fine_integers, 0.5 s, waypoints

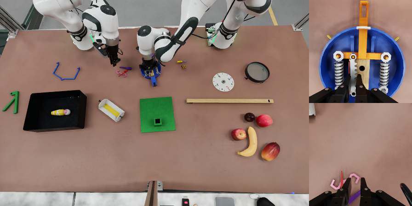R 239 -267 104, 17 -20 -97, -72 -70 1, 21. L 255 -26 32, 1 2 -100, -24 97 1, 13. Camera 819 26 939, -33 -2 -94, 0 100 -2
23949,-26673,10390,27686,-11673,3605,2052,25514,-2631,3188,-3746,31045,235,1253

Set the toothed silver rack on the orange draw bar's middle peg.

23960,-26671,10390,27684,-11688,3583,2107,25491,-2684,3175,-3756,31054,90,2753
